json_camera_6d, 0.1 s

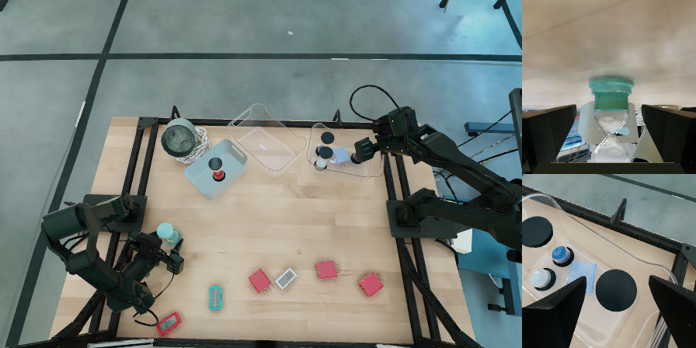R 357 -109 930, -26 -19 95, 92 -36 18, 60. L -286 200 899, 40 -48 78, -88 -43 19, 68. Camera 935, 1 -41 -91
{"right": {"position": [0.357, -0.109, 0.930], "rotation": [-0.306, -0.913, -0.270, 0.915, -0.360, 0.179], "gripper": 0.060}, "left": {"position": [-0.286, 0.200, 0.899], "rotation": [-0.240, 0.767, 0.595, -0.884, -0.426, 0.193], "gripper": 0.068}}

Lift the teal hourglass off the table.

{"right": {"position": [0.357, -0.109, 0.930], "rotation": [-0.307, -0.912, -0.270, 0.915, -0.361, 0.179], "gripper": 0.062}, "left": {"position": [-0.286, 0.200, 0.900], "rotation": [-0.241, 0.765, 0.597, -0.884, -0.427, 0.191], "gripper": 0.028}}
